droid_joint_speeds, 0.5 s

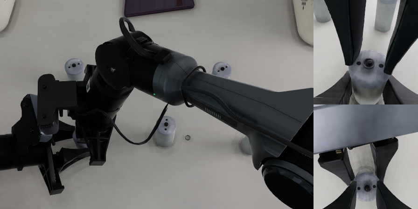R joints 49 121 -92 20 52 -59, 269 95 84, -3 36 -93, 99 11 1, 24. L joints -5 118 -26 66 -61 -2, 267 103 35, 31 -83 -47, -94 -35 1, 35. Camera -2 -6 701, 46 -3 -89, -1 -100 3

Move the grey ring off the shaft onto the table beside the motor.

[0.00, 0.00, 0.00, 0.00, 0.00, 0.00, 0.89, 0.00, -0.01, 0.00, 0.00, -0.01, 0.00, 0.74]
